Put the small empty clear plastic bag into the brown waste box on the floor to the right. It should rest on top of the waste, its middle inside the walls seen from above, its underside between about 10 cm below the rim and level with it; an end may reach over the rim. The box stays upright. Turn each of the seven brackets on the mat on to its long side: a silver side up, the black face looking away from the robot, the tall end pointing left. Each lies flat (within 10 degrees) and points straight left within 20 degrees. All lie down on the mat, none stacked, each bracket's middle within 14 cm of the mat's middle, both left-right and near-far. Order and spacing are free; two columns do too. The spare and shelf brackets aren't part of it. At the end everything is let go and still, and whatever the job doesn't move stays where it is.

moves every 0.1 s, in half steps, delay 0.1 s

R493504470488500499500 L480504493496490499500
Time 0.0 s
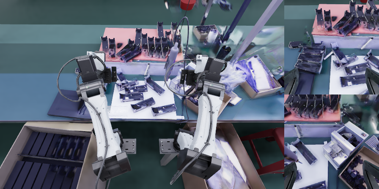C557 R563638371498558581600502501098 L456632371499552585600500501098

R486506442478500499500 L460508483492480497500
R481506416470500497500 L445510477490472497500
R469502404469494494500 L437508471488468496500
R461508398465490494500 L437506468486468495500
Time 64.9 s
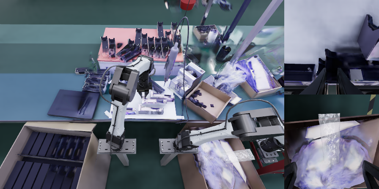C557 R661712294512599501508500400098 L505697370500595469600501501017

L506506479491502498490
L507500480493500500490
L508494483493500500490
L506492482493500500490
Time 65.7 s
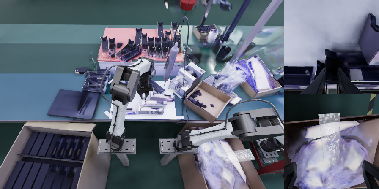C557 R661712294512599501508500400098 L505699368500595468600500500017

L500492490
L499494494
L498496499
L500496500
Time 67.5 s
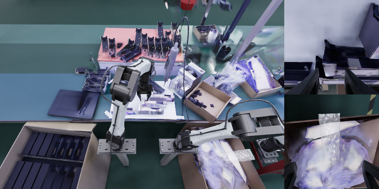C557 R661712294512599501508500400098 L505698367500594465600500501039

L497496508506496502500
L496492515512492504500
L487480530522488504500
L481470543532484504500
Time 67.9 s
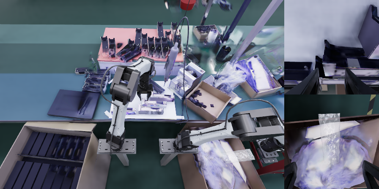C557 R661712294512599501508500400098 L506697367500594467600501503039

L463462560538484506500
L447464571540484507500
L448478563531486508500
L443482570528486509525
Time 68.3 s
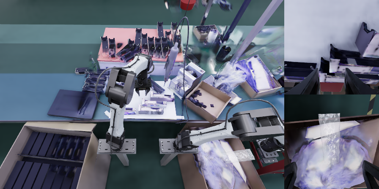C557 R661712294512599501508500400098 L501691374501598482599501510039

L444480575530488507525
L445478577531490506513
L437478581532490507500
L435478584531490508500
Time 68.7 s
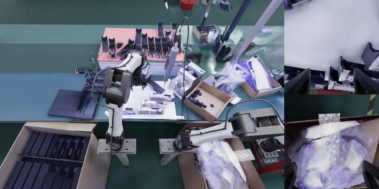C557 R661712294512599501508500400098 L493689382500600491598502518063

L441478583531492508500
L435480587531492508500
L431488586530490510500
L431494586530490510500
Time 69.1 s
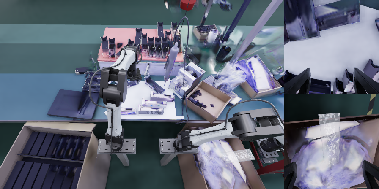C557 R661712294512599501508500400098 L484685392498600502597501524063

L447500571523494510500
L455506564521494508500
L459510559520494510500
L459512559520492510500
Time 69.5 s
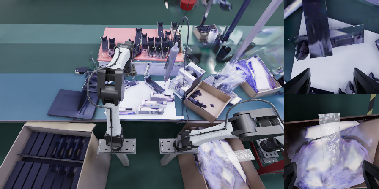C557 R661712294512599501508500400098 L478683399496599512596501528063

L457512555519492512500
L462514551517492510500
L471514543513494510500
L473516540514494508500
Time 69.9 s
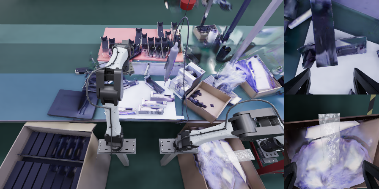C557 R661712294512599501508500400098 L474682403493598517595501532063

L472518537516492509500
L470518537517490510500
L468518533519488512500
L466514532519486512500
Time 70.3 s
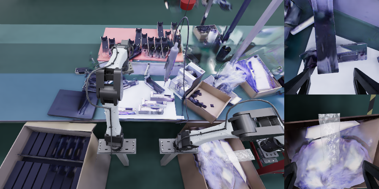C557 R661712294512599501508500400098 L473684405491597521594502533063

L470506530517488510500
L474498528517490508500
L478496523515492506500
L480498520511494506500
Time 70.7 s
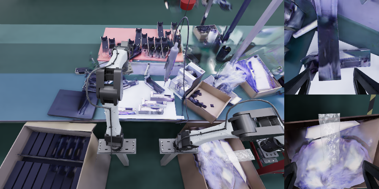C557 R661712294512599501508500400098 L472685407488596523593503536063

L480498517511494506500
L481496518511494506500
L484498515509496504500
L490496510506498502500
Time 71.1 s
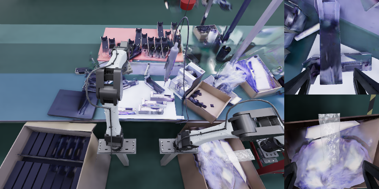C557 R661712294512599501508500400098 L470685408486596526592503538063

L496496505
L500496503
hold
hold
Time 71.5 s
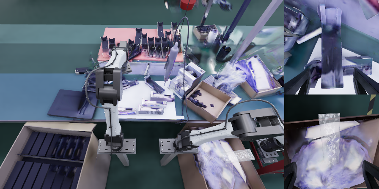C557 R661712294512599501508500400098 L469685409485595528592503539063

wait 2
L499518512504500501500
L496536525509500502500
L492560524506498502500
L490574520
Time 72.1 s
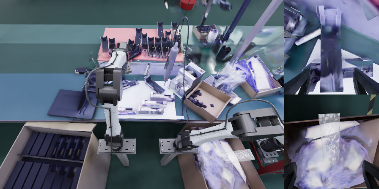C557 R661712294512599501508500400098 L469688410485594530592502539063

L491580516500498503500
L493586510
L495580506493500502500
L496570505493500502500
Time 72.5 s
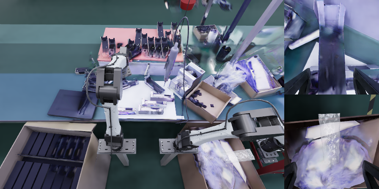C557 R661712294512599501508500400098 L468696411484594531592502540063

L498556503493500502500
L497548498492500501500
L498540496492500501500
L496538495492500501500
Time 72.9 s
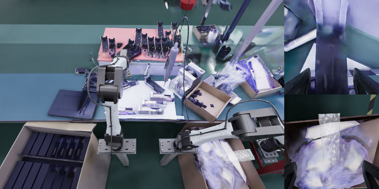C557 R661712294512599501508500400098 L468699411484594531592503540063

L496538495492500501466
L498538493492500501466
L498536493492500501482
L498536493492500501486
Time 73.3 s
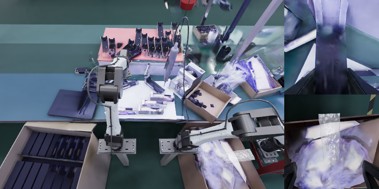C557 R661712294512599501508500400098 L468699411484594531592503540044

L498536493492500501486
L498536493492500501486
L497514490493492502490
L494494488496484502490
L494474481499470504490
L496452472501460506490
L502434461507450508490
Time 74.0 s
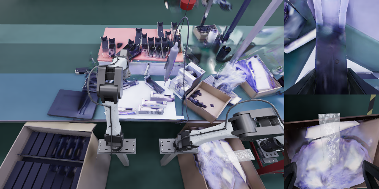C557 R661712294512599501508500400098 L466699411479593530587504550044

L507416453511446508490
L513406445517444510490
L513396440522442511490
L509400434525440514490
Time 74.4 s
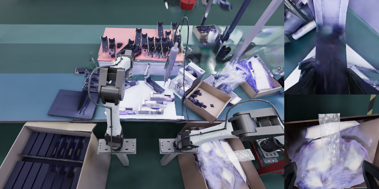C557 R661712294512599501508500400098 L469693403469592524572507569044

L508410426524438515490
L505426419520438517490
L502436414517438518490
L500444413516438519490
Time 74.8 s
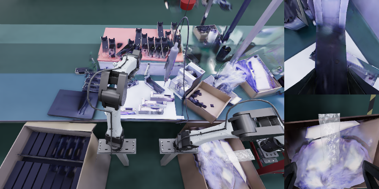C557 R661712294512599501508500400098 L473686394457588521551504586044

L499448414514438521490
L499454417516442522490
L500458420516444525490
L507490438519460522490
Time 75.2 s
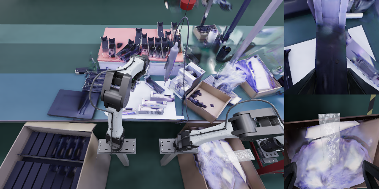C557 R661712294512599501508500400098 L477684383446583513524500597044

L511520448518474519490
L505526464511484516490
L501536478509492512490
L498542489507498510490
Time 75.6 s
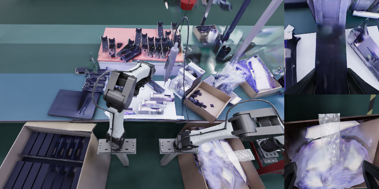C557 R661712294512599501508500400098 L479692377441580511516498599044

L495550484502502511490
L497540488500504510490
L498530496501504508490
L496520499502502507490
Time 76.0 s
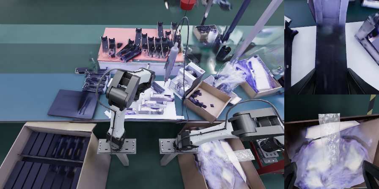C557 R661712294512599501508500400098 L478701375440579510516499599044

L493516500501502508490
L492512497500502510490
L491502496500502510490
L492502494500502507490
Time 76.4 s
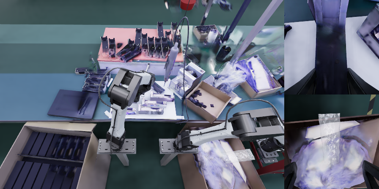C557 R661712294512599501508500400098 L478705376439578512516498599044

L494506491496502505490
L496510489494502505490
L497514488492502504490
L498518489493502502490
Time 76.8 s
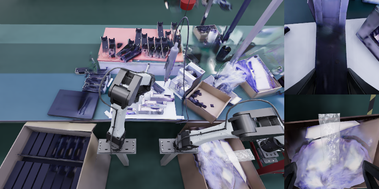C557 R661712294512599501508500400098 L477705376438577513516497599044

L497518488493502502490
L498516489493502502490
L500516487492502501490
L500516487492502501490
L500516487492500501490
L500516487492500501490
L500516487492500501490
L500516487492500501490
L500516487492500501490
L500516487492500501490
L500516487492500501490
L500516487492500501490
L500516487492500501490
L500516487492500501515
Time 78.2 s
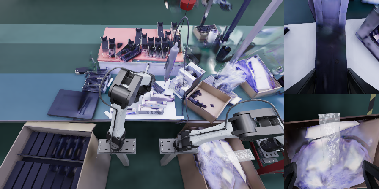C557 R661712294512599501508500400098 L477705376437577513517497599044

L500516487492500501515
L500516487492500501512
L500500487493500500500
L502488494
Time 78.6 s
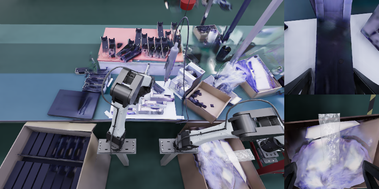C557 R661712294512599501508500400098 L477709375437576511517500599058

L502488494
L499476494496506502500
L496464495496510502500
L499452504499522504500
